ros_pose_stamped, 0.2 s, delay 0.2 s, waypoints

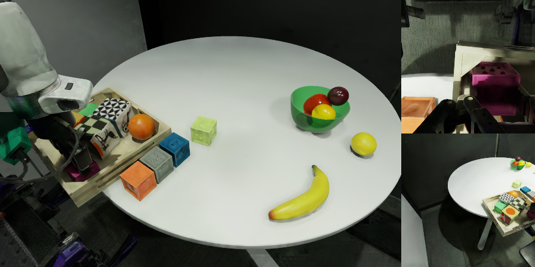R 317 36 61, 1 -2 -100, 3 100 -2, 48. Camera 202 -407 492, 57 45 -69, 60 -80 -3
pose: {position: {x: 0.3172, y: 0.0357, z: 0.0608}, orientation: {x: 0.016, y: 1.000, z: -0.010, w: 0.004}}
gripper: {position: 0.0482}

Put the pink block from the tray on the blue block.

pose: {position: {x: 0.3061, y: 0.0407, z: 0.1592}, orientation: {x: 0.027, y: 1.000, z: 0.002, w: -0.001}}
gripper: {position: 0.0084}
